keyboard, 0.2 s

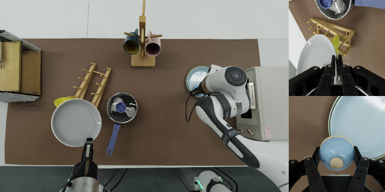R 301 788 120, 1 100 2, 91 -2 42, 64. L -211 562 -115, -23 80 55, -25 50 -83, 8. Camera 879, 0 99 11, 100 0 0

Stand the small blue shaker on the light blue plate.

R> d20 f2 w21 e4 x41 L> a14 r3 s21 k3 e6 l4 x8
